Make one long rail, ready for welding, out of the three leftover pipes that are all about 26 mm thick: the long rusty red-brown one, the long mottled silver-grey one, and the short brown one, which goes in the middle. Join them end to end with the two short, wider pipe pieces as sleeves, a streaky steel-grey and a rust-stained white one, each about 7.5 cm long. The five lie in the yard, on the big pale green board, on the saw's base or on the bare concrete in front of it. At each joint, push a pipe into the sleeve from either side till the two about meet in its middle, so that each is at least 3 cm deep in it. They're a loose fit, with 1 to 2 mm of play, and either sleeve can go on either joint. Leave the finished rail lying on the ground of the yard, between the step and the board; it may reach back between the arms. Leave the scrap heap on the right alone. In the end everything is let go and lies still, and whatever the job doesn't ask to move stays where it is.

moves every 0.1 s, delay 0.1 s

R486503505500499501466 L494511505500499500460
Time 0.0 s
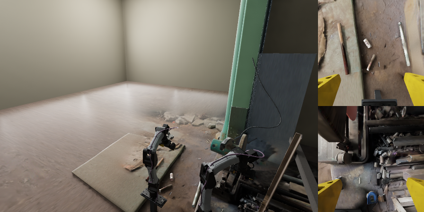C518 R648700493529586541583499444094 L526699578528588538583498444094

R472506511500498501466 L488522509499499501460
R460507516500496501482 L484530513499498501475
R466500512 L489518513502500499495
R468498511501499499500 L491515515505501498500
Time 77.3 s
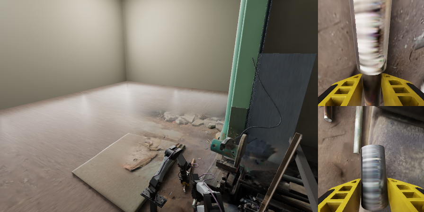C518 R580766508522587543593494463035 L573806582523597499592478467025

R470494536506508512490 L502495499494501492490
R475496530505507510490 L502495499495502493490
R476501530505506511490 L502495499495502493490
R476504532505506513490 L502494499495502492490
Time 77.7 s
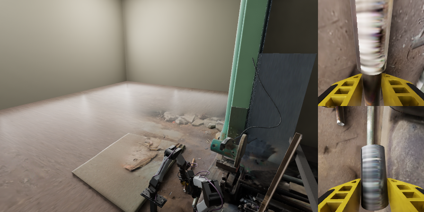C518 R573766515516590541592501461035 L573806582527596495591473469025

R472508538504505514490 L502494500494502491490
R476505532505504512490 L502494500495502492490
R478508533506504512490 L502494500495503492490
R479512535505504513490 L502493500496503492490
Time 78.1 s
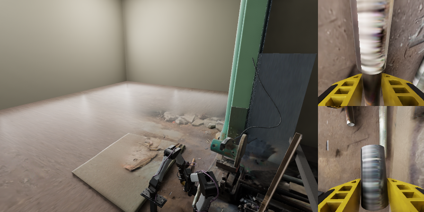C518 R566770524507591540590511458035 L573805582531595491590468470025

R479519539504503514490 L503493500495502491490
R483514532504503512490 L503493500496502492490
R485514533505503512490 L503493501496502492490
R486515536505503513490 L503492501495502492490
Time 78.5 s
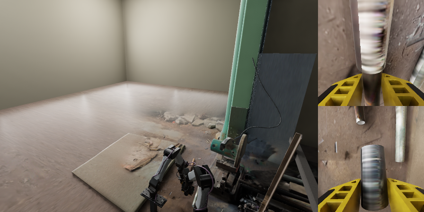C518 R561778532497592538588521457035 L573805582535593488588463472025

R485522540504503514490 L503491501495502491490
R488518531504503511490 L503491501496502491490
R491517528504503509490 L503492501497503493490
R494516526505503507490 L503492501498502494490
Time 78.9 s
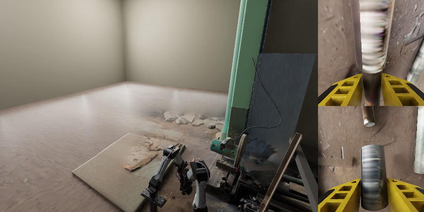C518 R557786541487592538584530456035 L572805582539591485587459473025

R497518526504503506490 L503492501499502495490
R498515519503502504490 L503492501499502495490
R499512515503502503490 L503493502499502495490
R500509513503502502490 L502494502499501496490
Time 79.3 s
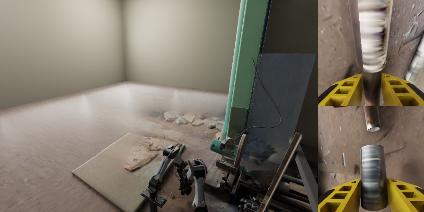C518 R557792545485591539583533455035 L573804582541590483586456472025

R501510511503502501490 L502495502
R502510509 L502496501
R502509507 L502496501
R503508507 L502496501
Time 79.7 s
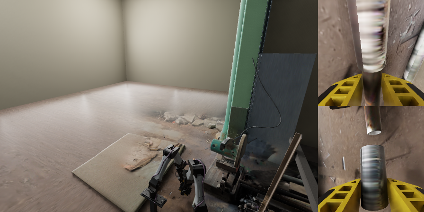C518 R557795548484590540582534455035 L573804582542589482585454472025

R503508507 L502497501
R503509507 L502497501
R502507505 L502497501
R501504503 L502497501
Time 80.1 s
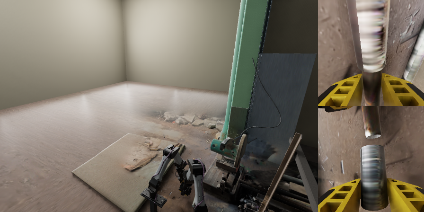C518 R557797550484590540582535454035 L573804582542589482585454472025

R501501502 L502497501
R501501501 L502497501
L501497501
L501497502
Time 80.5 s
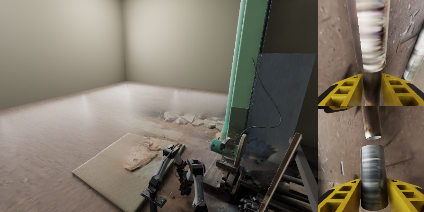C518 R557797550484590541582535454035 L573804582542589482585454472025

R501502500 L501497502
R501502499 L501497502
R501502498 L501497501
R501502497 L501497501
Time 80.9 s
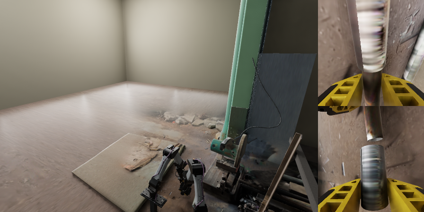C518 R557797551484589542582536455035 L573804582542589482585454472025

R501502497 L501497501
R500502497 L501498502
R500502497 L501499501
R500502497
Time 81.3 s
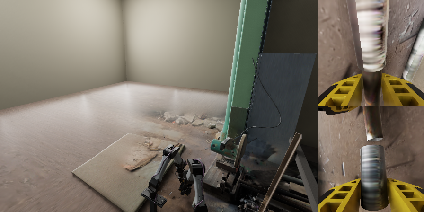C518 R557797550484589542582536455035 L573803582542589482585454473025

R500502497
R500501498
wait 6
R502499502
R504498504499499500490
R506498506
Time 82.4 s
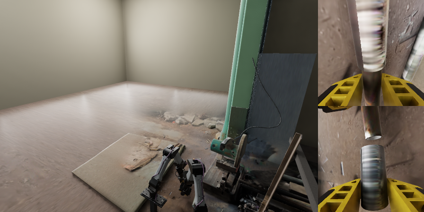C518 R558798550485590541582535454035 L573803582542589482585454473025

R506498509
R504498511
R502498510
R501498509
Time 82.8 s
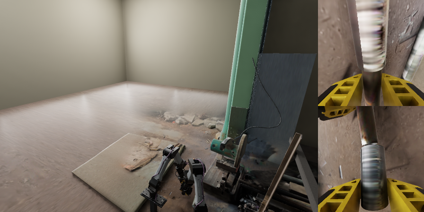C518 R560798552485590541582534454035 L573803582542589482585454473025

R500498506
R500498505
R499498504
R499497504
